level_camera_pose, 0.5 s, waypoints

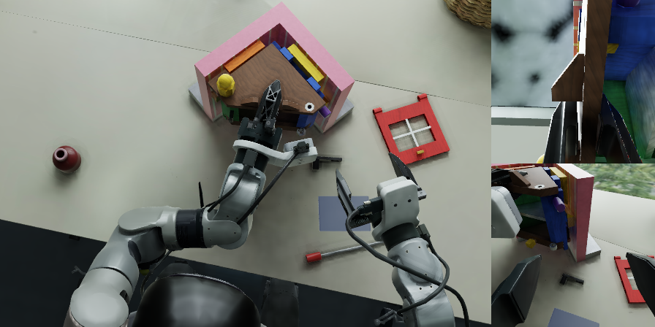R 180 766 194, -28 28 92, 96 -1 29, 79. L 49 743 312, 32 -2 95, 1 100 1, 10. Camera 936, 0 97 25, 100 0 0
R545691299472528592596499529079 L512686328532498595501600501010

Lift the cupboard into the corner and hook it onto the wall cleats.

R545692299472528592596499529080 L513688329533498594501600502000
